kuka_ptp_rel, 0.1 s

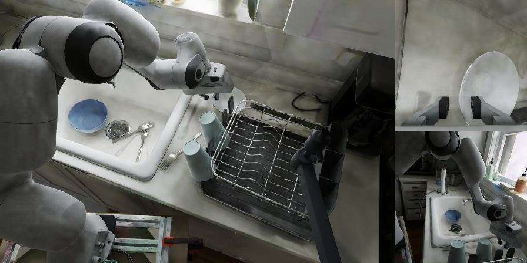R joints -14 44 -20 -106 -13 153 40, 532 -378 40, -8 -34 -94, -19 -92 35, 31. Camera -113 -349 848, 51 2 -86, 4 -100 0

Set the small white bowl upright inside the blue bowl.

PTP_REL {A1 -0.14, A2 0.04, A3 0.12, A4 0.03, A5 -0.14, A6 0.04, A7 0.08}
GRIP(32.1)
